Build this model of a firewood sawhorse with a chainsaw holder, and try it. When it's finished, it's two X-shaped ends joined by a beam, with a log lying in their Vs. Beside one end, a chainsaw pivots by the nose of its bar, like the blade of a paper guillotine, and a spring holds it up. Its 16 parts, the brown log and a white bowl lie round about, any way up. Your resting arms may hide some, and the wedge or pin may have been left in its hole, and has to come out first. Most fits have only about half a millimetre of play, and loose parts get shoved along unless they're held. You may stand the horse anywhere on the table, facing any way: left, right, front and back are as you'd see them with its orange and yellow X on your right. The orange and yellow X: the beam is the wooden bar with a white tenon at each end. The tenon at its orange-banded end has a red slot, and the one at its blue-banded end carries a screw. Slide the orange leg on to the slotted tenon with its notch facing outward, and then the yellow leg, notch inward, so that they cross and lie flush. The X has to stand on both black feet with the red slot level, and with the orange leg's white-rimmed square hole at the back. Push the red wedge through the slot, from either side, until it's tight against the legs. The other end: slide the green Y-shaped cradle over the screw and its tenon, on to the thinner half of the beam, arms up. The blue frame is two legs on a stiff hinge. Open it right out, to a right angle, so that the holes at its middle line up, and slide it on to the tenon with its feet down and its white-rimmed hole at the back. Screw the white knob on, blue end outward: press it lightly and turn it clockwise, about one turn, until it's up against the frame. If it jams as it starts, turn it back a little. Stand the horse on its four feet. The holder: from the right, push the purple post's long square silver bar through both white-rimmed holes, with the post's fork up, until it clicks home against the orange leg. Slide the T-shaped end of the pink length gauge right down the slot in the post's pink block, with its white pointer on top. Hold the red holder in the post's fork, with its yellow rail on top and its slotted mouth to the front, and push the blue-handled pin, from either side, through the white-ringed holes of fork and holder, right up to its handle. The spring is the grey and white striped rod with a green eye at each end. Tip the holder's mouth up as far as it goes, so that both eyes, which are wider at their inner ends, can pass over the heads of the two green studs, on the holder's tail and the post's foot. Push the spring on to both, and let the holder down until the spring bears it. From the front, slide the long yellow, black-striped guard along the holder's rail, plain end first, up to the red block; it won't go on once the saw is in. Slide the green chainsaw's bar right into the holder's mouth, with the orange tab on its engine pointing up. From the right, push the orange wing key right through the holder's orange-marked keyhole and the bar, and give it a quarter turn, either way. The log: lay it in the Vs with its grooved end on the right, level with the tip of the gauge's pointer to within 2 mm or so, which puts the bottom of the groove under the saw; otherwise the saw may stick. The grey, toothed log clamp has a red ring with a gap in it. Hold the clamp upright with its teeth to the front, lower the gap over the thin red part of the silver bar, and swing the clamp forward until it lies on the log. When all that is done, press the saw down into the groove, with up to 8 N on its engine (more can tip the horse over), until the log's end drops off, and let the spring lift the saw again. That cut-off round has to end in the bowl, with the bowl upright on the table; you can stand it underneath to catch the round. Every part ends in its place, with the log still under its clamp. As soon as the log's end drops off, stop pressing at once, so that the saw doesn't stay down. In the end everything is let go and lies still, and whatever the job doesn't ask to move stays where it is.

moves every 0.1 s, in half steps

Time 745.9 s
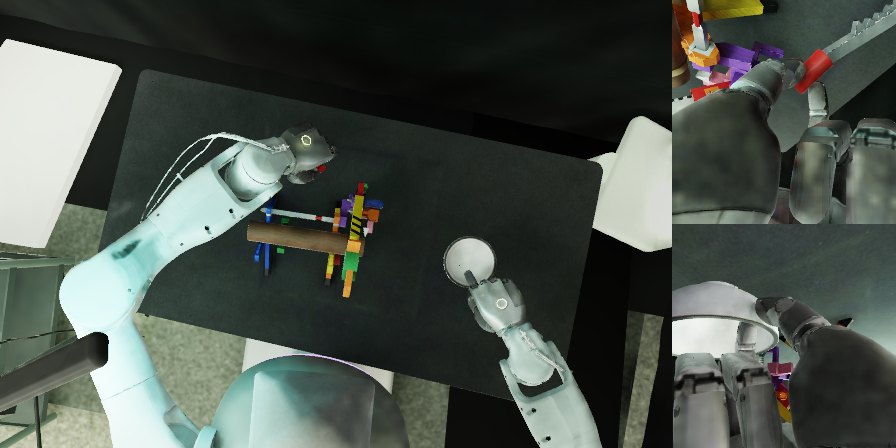C587 R577791236489597524507524403007e615714134 L495778300506600493561502580011e412710239

R491494508 L498482493492492491492
R489496507501496498497 L499482494490492490492
R487496507501494498497 L500478490487488487492
R488496508500494500497 L499476492487488487492
R492496507 L499484494492492491492
